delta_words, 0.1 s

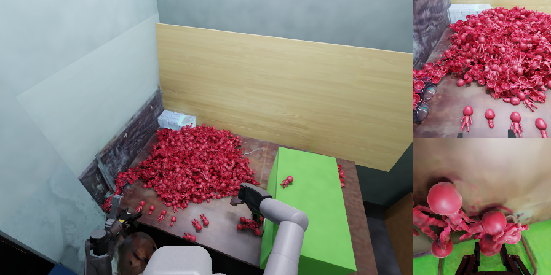R 312 1194 527, 44 89 -7, 48 -17 86, 29. L -385 1059 503, 19 60 77, 97 -1 -23, 70. Camera 1235, 0 71 70, 100 0 0

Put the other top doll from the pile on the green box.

R left 3 up 9 tipaway 0 close 29
